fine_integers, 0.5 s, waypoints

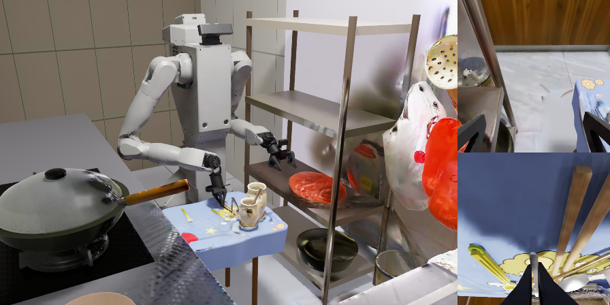R 353 -71 23, 46 1 -89, -7 100 -2, 6. L 435 245 187, 92 -1 -40, -1 -100 -1, 89. Camera 1936 -859 938, -83 43 -34, 46 89 0
35320,-7110,2282,-1045,26617,-74,554,43451,24460,18732,-26262,231,-17236,8924

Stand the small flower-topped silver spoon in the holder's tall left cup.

36485,-5222,16366,5911,27838,3373,0,43352,24480,18534,-26263,229,-17237,8906
